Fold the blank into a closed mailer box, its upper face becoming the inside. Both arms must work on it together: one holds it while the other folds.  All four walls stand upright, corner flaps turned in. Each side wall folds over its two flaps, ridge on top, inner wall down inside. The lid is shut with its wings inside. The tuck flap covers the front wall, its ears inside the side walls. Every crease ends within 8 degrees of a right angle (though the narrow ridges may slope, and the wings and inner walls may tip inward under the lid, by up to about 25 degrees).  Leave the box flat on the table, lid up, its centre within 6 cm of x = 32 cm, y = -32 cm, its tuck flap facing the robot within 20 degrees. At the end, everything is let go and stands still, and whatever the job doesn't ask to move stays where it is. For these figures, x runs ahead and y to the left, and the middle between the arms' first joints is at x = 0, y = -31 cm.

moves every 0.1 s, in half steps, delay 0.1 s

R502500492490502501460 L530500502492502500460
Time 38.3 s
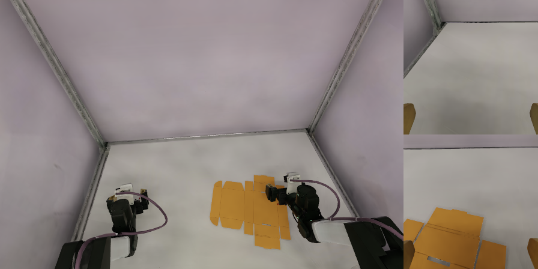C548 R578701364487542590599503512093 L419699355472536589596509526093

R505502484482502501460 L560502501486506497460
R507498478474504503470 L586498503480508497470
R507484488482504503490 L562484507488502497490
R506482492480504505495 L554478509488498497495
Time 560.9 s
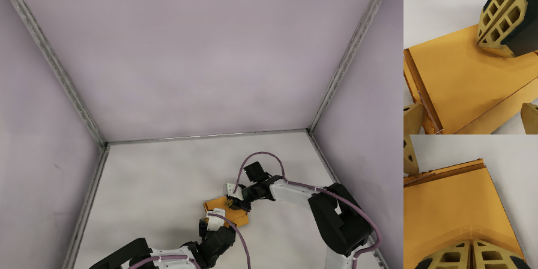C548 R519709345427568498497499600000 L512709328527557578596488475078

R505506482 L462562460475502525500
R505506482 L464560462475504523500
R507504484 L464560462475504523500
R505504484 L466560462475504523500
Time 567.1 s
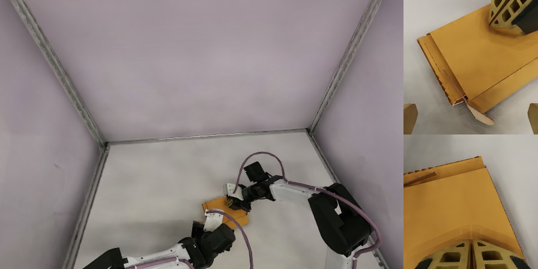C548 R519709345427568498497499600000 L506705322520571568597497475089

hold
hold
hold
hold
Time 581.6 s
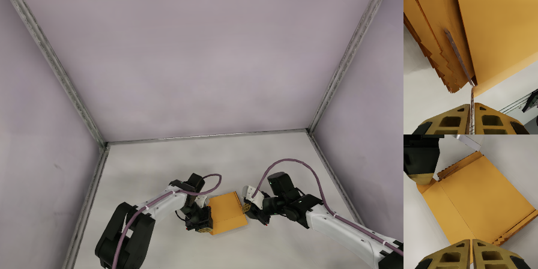C548 R533692332430569521531503595000 L502710320549583473587452509000

R493504480504554498500 L485498511500510502500
R487506483504558498500 L483498511500510502500
R487506489506560498500 L483498509502508502500
R486504491508564500500 L483498509502508502500
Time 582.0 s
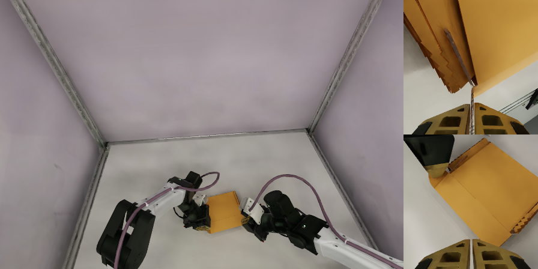C548 R530694321438571533549503587000 L500710321548583471587451506000

R488500495510566503500 L483498509502510502500
R490498495510568503500 L483498511500510502500
R490496497512568505500 L483498511500510502500
R492498496512568505500 L481496509500510502500
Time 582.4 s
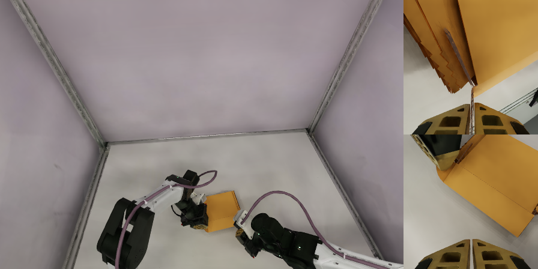C548 R526696313447572544565501576000 L497710322548583470587451503000

R495508510514556505500 L486494505498508500500
R499510526518544507500 L490490501496508498500
R498506538521534511500 L496488502492506496500
R492506536525524513500 L500486500490506491500
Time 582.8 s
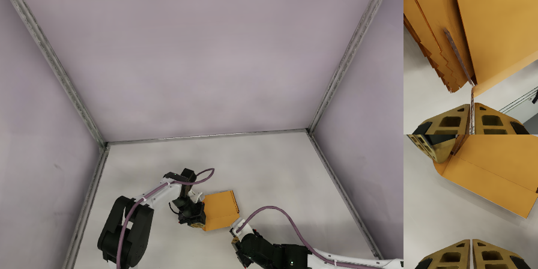C548 R524699309455571555578500563000 L495710324547582468587450501000

R485510527525518513500 L502484498489506489500
R479506525525514513500 L502482496489504489500
R477502527525514515500 L502480496489504487500
R477500527525514517500 L504480496489504487500
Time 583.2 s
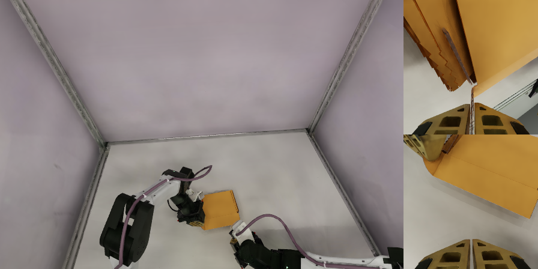C548 R523703310455566560580499560000 L495709324549580465585448501000

R477500525527512517500 L504480496487504487500
R479500523525512515500 L504482496487504489500
R483492523523512513500 L504484494488504491500
R487484521519512511500 L504482494489504489500
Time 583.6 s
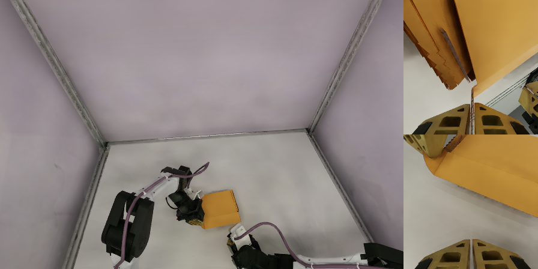C548 R520707311452560565580500559000 L494708325553575461582443503000

R493480520518510509500 L504480494489502489500
R499486518514510505500 L504480496487502487500
R503492516512510501500 L504480496487502487500
R505496516512510499500 L504480496487502487500
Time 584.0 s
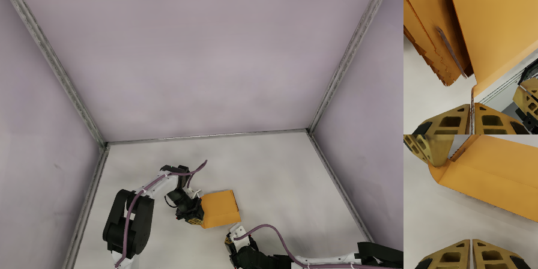C548 R518705312450555567581502559000 L494706325556571458580440504000

R505496512510508499500 L504478494485502487500
R505496510508506498500 L504478494485502487500
R504496506504504498500 L502478494485502487500
R504500504 L502482492487502489500
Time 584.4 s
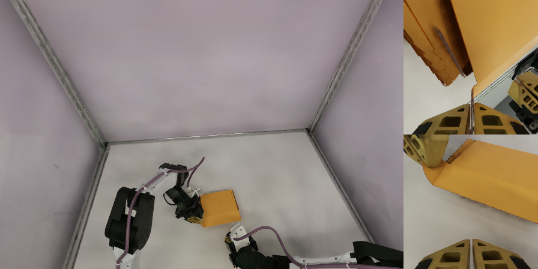C548 R518704314453552571583499556000 L494705325559567455577436506000

L504484492490502491500
L504484492492502496500
L504486492492500496500
L504488494494500498500
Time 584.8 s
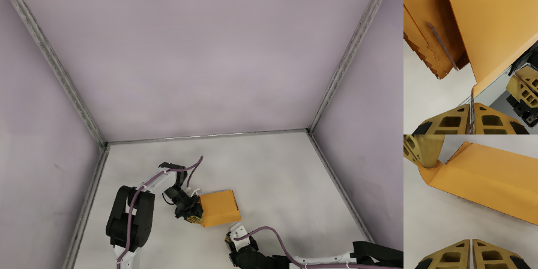C548 R518704314453552572583498555000 L494704325561564453575434507000

L504492494494500498500
L502496496
L502498498
hold
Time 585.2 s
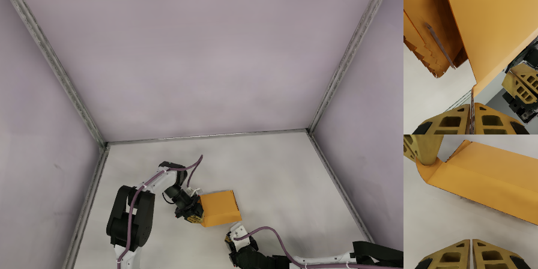C548 R518704314453552572583498555000 L495703325562562452574433509000

hold
hold
hold
R498510502
R496518506
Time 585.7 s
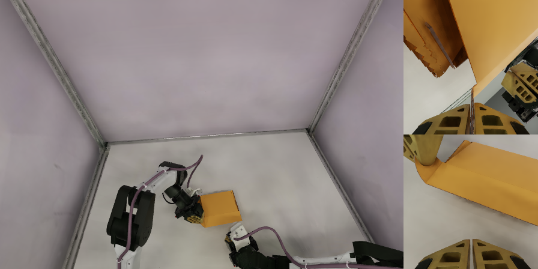C548 R518704314453552572583498555000 L495703325562562451574433510000

R493524510
R489520515
R485512519501498510500
R485510519503498512500
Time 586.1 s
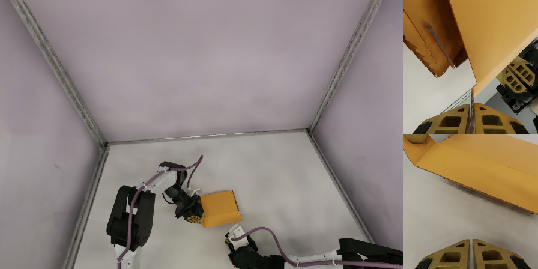C548 R519710315456555571583495556000 L495703325562562451574433510000

R483510517503498512500
R485510517503498512500
R485508517501498512500
R485506519501498512500
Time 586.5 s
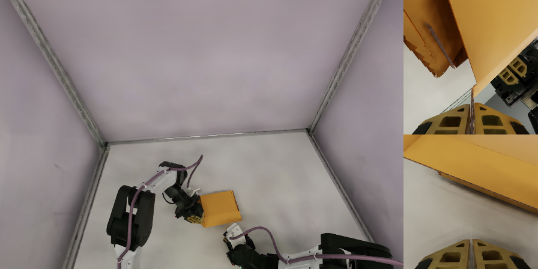C548 R518715317456555571583495556000 L495703325562562451574433509000

R483504523503498512500
R481500525503496512500
R476492529503496512500
R472482533503496512500
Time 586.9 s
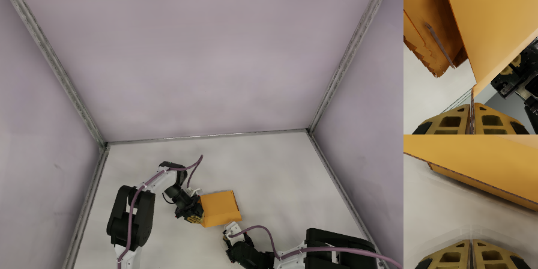C548 R518719320456556571583495556000 L495703325562562451574433509000

R468478534503496514500
R464476536503496512500
R471480526503496512500
R473480517503496512500
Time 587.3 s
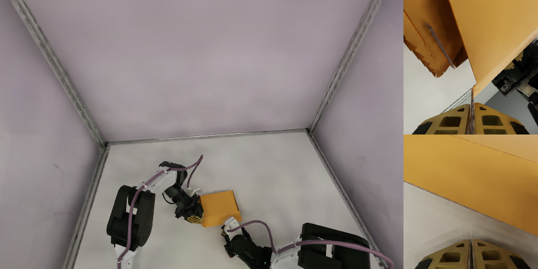C548 R517719323456556570583495556000 L495703325562562451574433509000

R479482509503496510500
R481480509503498510500
R481480509503498510500 L500500500500500500514
R481480509503498512500 L500500500500500500512
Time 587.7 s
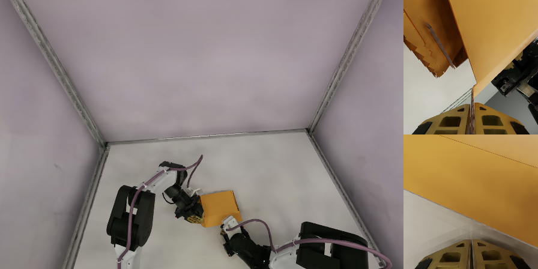C548 R516719324455556570582496557000 L495703325562562451574433509001

R483480509503500510500 L500500500500500500509
R488486507504500508500
R492492504
hold
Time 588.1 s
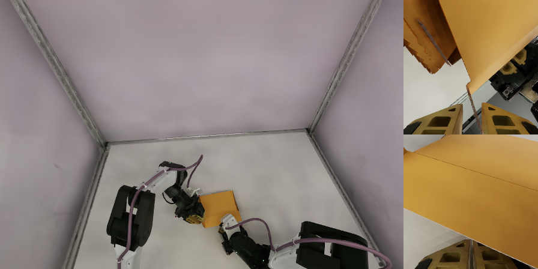C548 R514717325453553570582498557000 L495703325562562451574433509012

L500500500500500500514
L500500500500500500514
L500500500500500500508
hold
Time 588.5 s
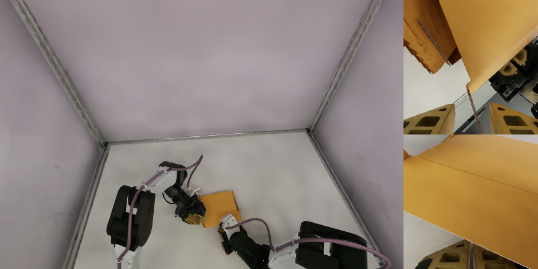C548 R513716326452552571582499557000 L495703325562562451574433509025

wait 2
L492494504
L486488507
L479484511
L472482508
L470484504
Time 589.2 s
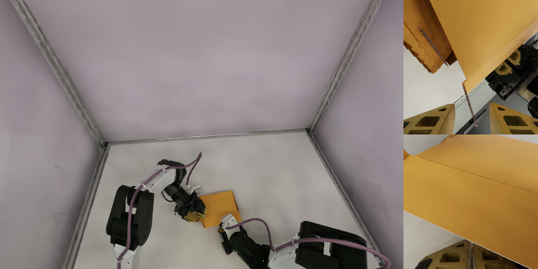C548 R513716326452552571582499557000 L494701326563562453573432508025

L468484500496502504500
L468484500496504504500
L466484500496504506500
L468492498508510500535
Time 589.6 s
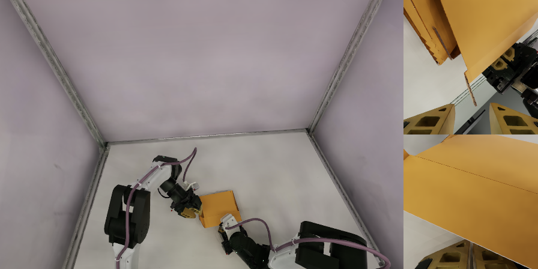C548 R513716326452552571582499557000 L491698330564562454572431508025

L470500496522516497535
L472504494534520494518
L472504496544522492500
L472498502555524491500
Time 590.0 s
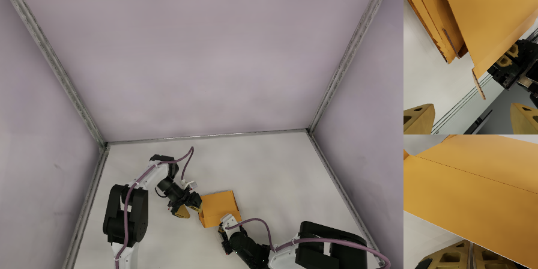C548 R513716326452552571582499557000 L488699330563563454571429500060

L475490513563524487500
L475490517565524487500
L477496517565524487500
L477498517565524487500
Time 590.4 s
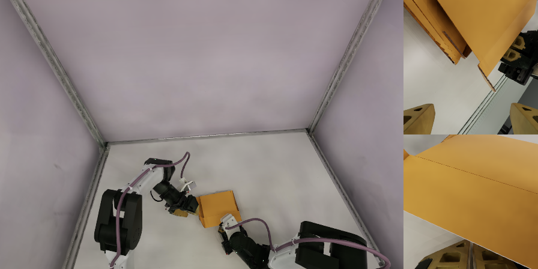C548 R513716326452552571582499557000 L485699330564568463564427477060

L477498519565524487500
L477496521567524488500
L477496523567524488500
L479494523569524488500
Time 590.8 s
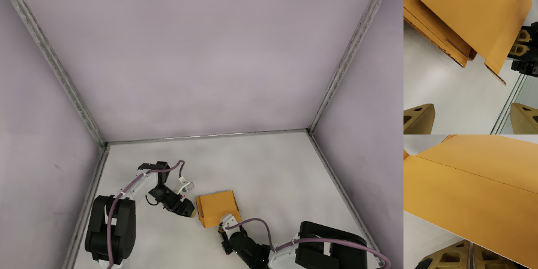C548 R513716326452552571582499557000 L483700331566571474555431453060

L481494523569524488500
L481492523569524488500
L483490525569524486500
L485488525569524484500
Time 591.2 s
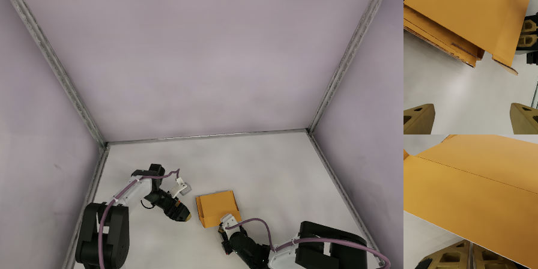C548 R513716326452552571582499557000 L480701332568572485545443432060

L487486525567524482500
L489482523567524482500
L491480524569524480500
L491480522569524480500
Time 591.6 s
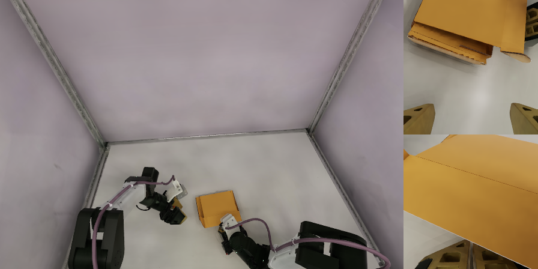C548 R513716326452552571582499557000 L477703334571570493536457417060

L491478524569524480500
L491478524571524480500
L491476522571526480500
L497474518557520485500
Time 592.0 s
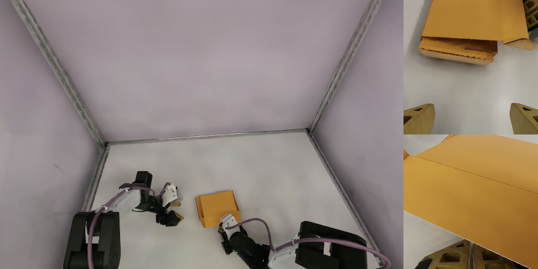C548 R513716326452552571582499557000 L475704335576565503524476406060

L501472516543512490500
L503474510528508494500
L504476504520504493500
L502476502516502495500
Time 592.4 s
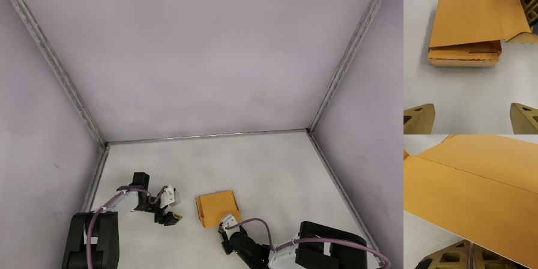C548 R513716326452552571582499557000 L474703337579561508515492401060

L502478502514500495500
L502480502512500497500
L500488504508500496500
L500496502
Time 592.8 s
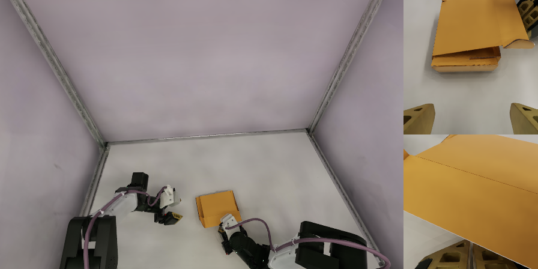C548 R513716326452552571582499557000 L474700338581558511514498401060

hold
L500504498
hold
hold
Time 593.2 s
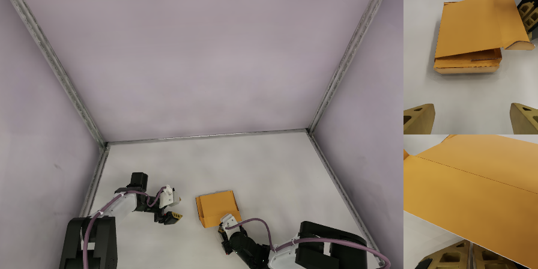C548 R513716326452552571582499557000 L474700338581558511514499401060

hold
R502486502
R502470504
R500454506
R495432510
R491428514
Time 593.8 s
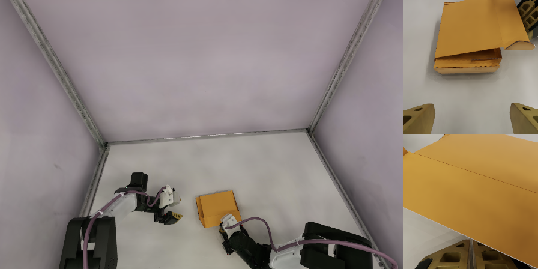C548 R514716325453554570582497557000 L474700338581558511514499401060

R497438514
R501448514
R501448514
R497446516
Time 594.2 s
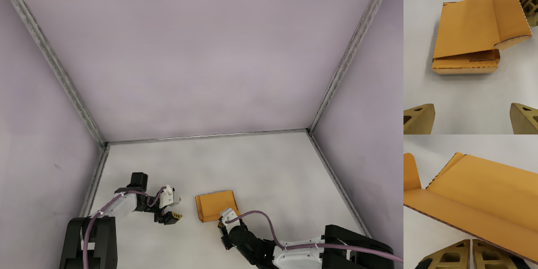C548 R513707328453552571583498556000 L474700338581558511514499401060

R493442518
R493446518
R493448518498494502500
R493448518498494502500
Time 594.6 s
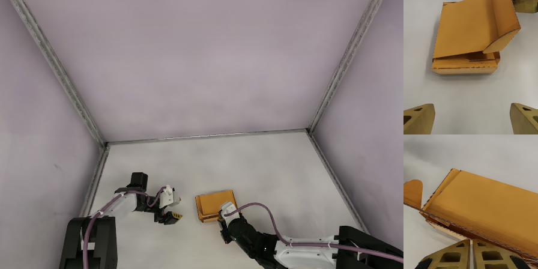C548 R513701331455552572584498554000 L474700338581558511514499401060

R491448520500494502500
R491456512500492504500
R493458512500492504500
R493460512500492504500
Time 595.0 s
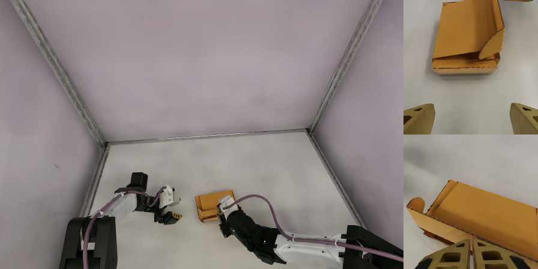C548 R512697334455553572584497554000 L474700338581558511514499401060

R491454516502494506500
R489456511502494506500
R490460507502494506500
R491460510502494506500
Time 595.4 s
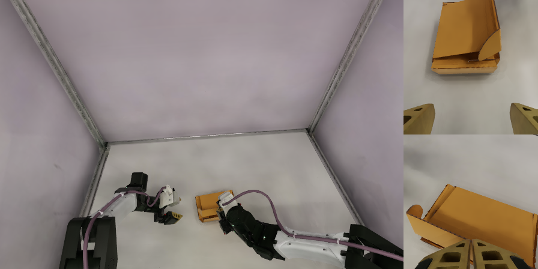C548 R512695336456554571584497555000 L474700338581558511514499401060

R491458512502494506500
R491458514502494506500
R489460509502494506500
R492466506502494506500
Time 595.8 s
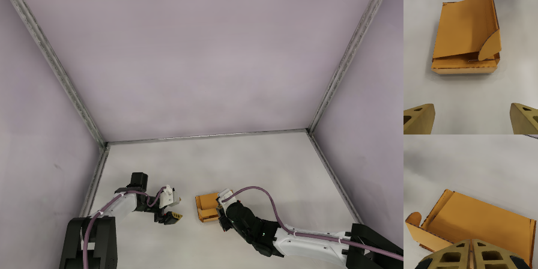C548 R512693338456554571584497555000 L474700338581558511514499401060

R492470502502494506500
R494472502502494506500
R494472502502494506500
R494472502502494508500
R494472502502494508500
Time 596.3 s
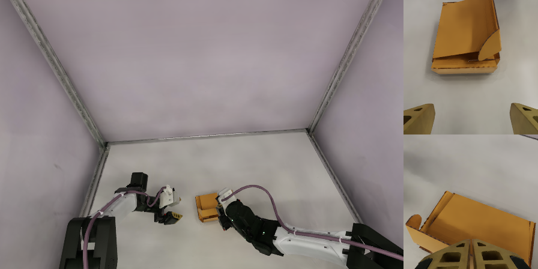C548 R512693338456554571584496555000 L474700338581558511514499401060

R494472500502496506500
R494474500502496506500
R496484500
hold
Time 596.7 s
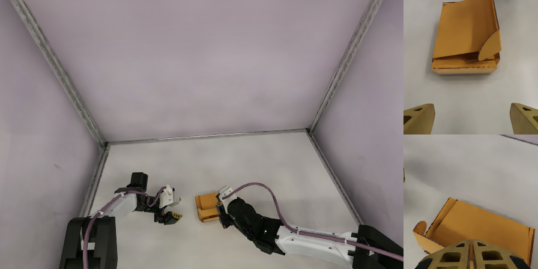C548 R511689339453552571583499556000 L474700338581558511514499401060

R500506500
R502506500
R502506500
R502506500
R502506500
R502506500
R502504500
R502504500
R500504498
R511504491500498498540
R519502483500494498540
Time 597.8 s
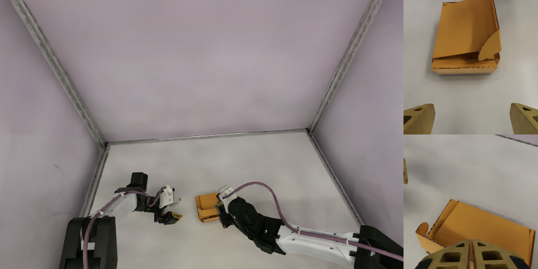C548 R511689339452552570582499557007 L474700338581558511514499401060

R527502475500492498526 L510490497500500504500
R534500472500490500500 L523480491500500508500
R534502470500488500500 L529470490497498512500
R534506468498488498500 L535458488501498514500
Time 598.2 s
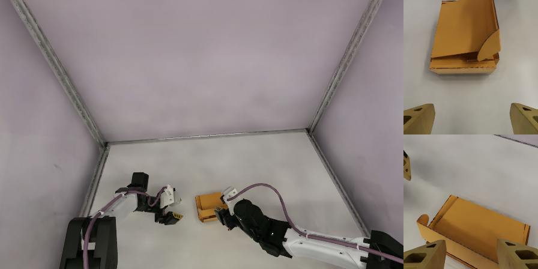C548 R514688336450551569581499559040 L476700337580559510514497401060

R532508468498488498500 L535448490503496514500
R530508468498486498500 L530446492501496516500
R532510468498486498500 L530450492501494516500
R532510466498486496500 L530448494499494516500
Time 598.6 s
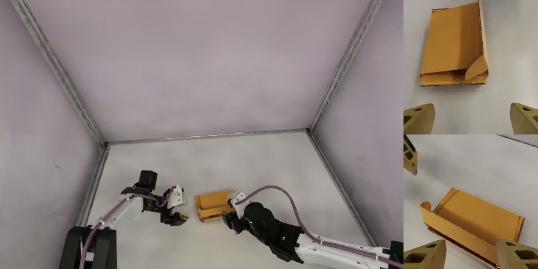C548 R519687333446551567578499563040 L482696334577564508513497401060

R532510466496486496500 L534446498503494516500
R530510466496486496500 L538444502505494514500
R523516473496490496500 L542450506505494514500
R513520479496492496500 L542458508505494514500
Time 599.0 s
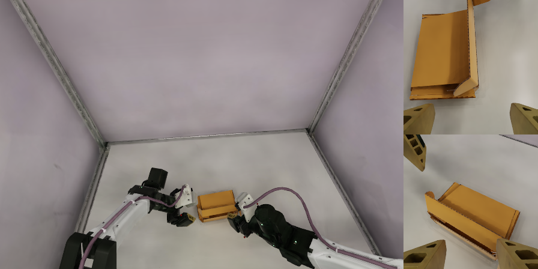C548 R523685330443550565575499567040 L487693332573568507513496401060

R507522484496494496500 L543462512505492514500
R505518488496496496500 L543468514505492514500
R505516490 L541474516505492514500
R504514492 L535478518505492512500
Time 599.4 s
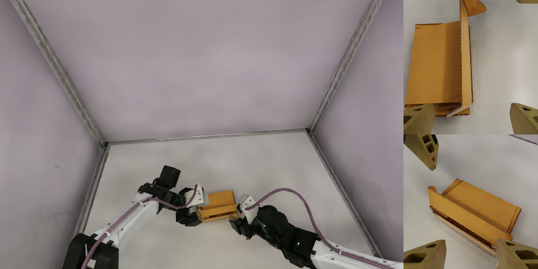C548 R524686328441551563573499569040 L496691331568573506512496401060

R504512492 L529486518503492512500
R502508494 L519488517503492510500
R502502498 L517486517504492508500
L517484517506494506500
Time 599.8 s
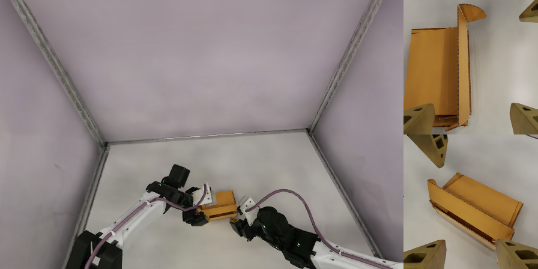C548 R525688327442553562572499569040 L500691331564577506514496401060

L521482517506496506500
L523482517506496506500
L523482517506496506500
L517482515506496504500
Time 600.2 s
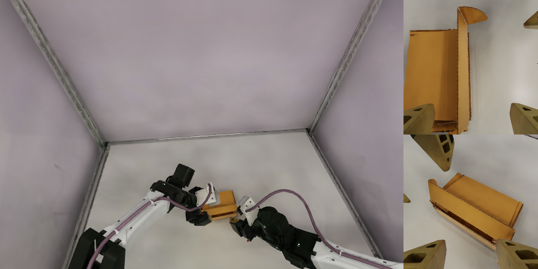C548 R525688327441553562572499569040 L502691331562578506514496401060

L511482515506496504500
L507482514506496502500
L507480516506496502500
L507480514506496500500
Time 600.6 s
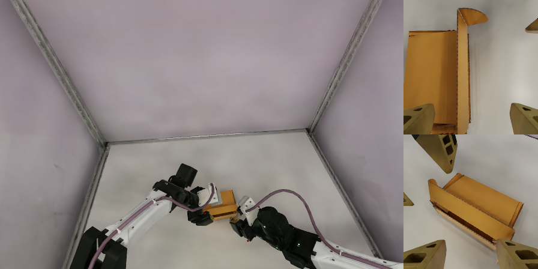C548 R525688327441553562572499569040 L503692331561579506515496401060

L507480514506498500500
L505484512506498500500
L504490508
L502496504
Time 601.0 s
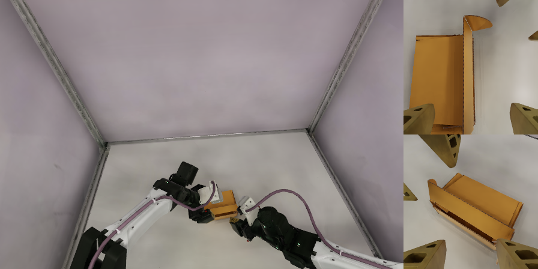C548 R525688327441553562572499569040 L504690333560579508516498401060

hold
hold
hold
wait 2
R502500496 L502508500500500500484
